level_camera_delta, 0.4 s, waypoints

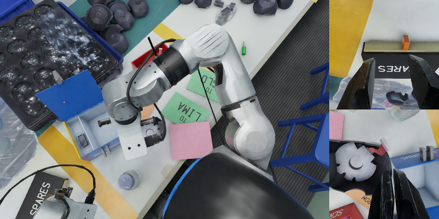R -86 523 102, -3 98 -20, -95 -9 -31, 2. L -283 620 -60, -32 94 10, -28 1 -96, 34. Camera 690, 0 95 31, 100 0 0

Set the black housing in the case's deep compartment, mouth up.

R441492508491542509498 L500500500500500500501
